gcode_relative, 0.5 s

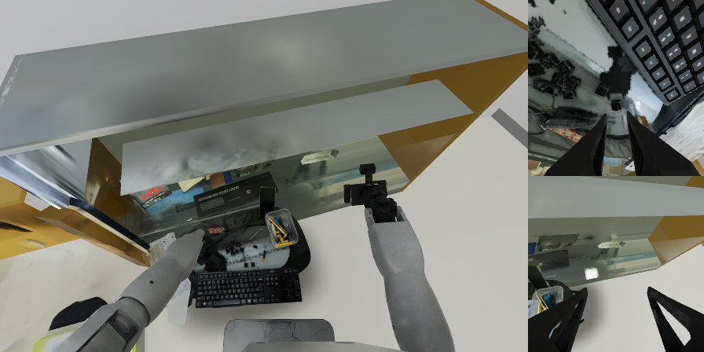R 586 -278 346, 77 -6 -63, 3 -99 14, 89. L 418 304 38, 0 0 -100, -81 59 0, 31. Base. Camera 161 61 1088, 53 0 -85, 0 -100 -1

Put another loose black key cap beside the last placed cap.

T2 G91 G1 X-0.9 Y1.6 Z-26.1 A0.2 B0.1 C0.0 S31.4
